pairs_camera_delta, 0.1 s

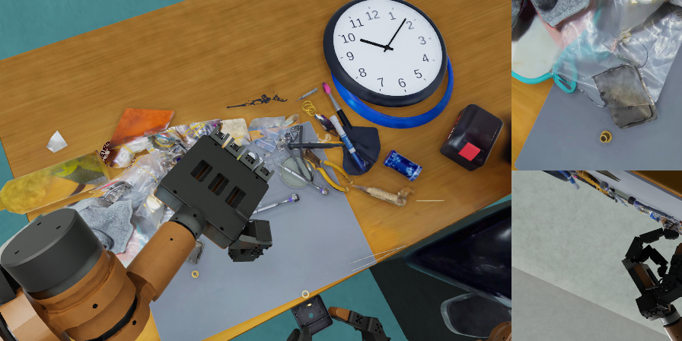R 113 263 735, -45 -89 7, 79 -36 50, 49, tips -92 -72 150, -116 -136 143, -77 -139 150, -37 -91 43, -18 -109 36. L -46 78 732, -21 55 81, -12 -83 54, 33, tips -96 78 145, -93 110 144, -71 129 141, -37 90 42, -18 109 35. Camera 760, 10 -30 -95

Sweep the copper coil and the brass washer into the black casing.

R: position x=+0 y=+0 z=+0 rotation rx=+0.1 ry=+0.0 rz=+0.0 grip=-1 thumb thumb_x=+0 thumb_y=+0 thumb_z=+0 index index_x=+0 index_y=+0 index_z=+0 middle middle_x=+1 middle_y=+1 middle_z=+0 ring ring_x=+0 ring_y=+0 ring_z=-1 little little_x=+0 little_y=+0 little_z=+0 | L: position x=-1 y=+4 z=+9 rotation rx=-0.1 ry=+0.1 rz=+0.0 grip=-1 thumb thumb_x=+1 thumb_y=+1 thumb_z=-1 index index_x=+0 index_y=+0 index_z=+0 middle middle_x=+0 middle_y=+0 middle_z=-1 ring ring_x=+0 ring_y=+0 ring_z=+0 little little_x=+0 little_y=+0 little_z=+0
